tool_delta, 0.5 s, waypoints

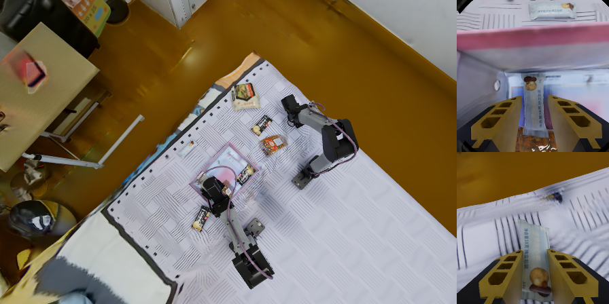R 391 1071 321, 48 84 25, 47 -1 -88, 30. L -105 1036 -32, -40 83 38, 68 0 73, 39. Camera 1085, 0 99 12, 100 0 0

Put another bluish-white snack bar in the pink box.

R503503442506500490497 L556502417499501501501
